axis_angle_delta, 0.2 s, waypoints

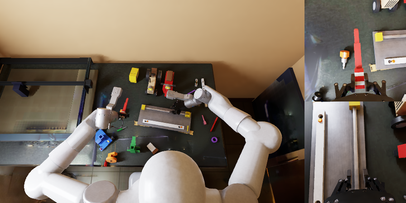R 509 -69 53, 6 56 -82, 99 -15 -3, 24. L 447 224 134, 42 -18 -89, -20 -97 11, 18. Camera 36 52 1191, 42 0 -91, 0 -100 0

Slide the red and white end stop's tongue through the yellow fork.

right position: -0.1 -0.3 0.2; rotation: -0.93 0.21 0.31 3.3; gripper: 2.4
left position: -3.9 -2.9 1.3; rotation: -0.69 0.37 -0.62 2.2; gripper: 0.0
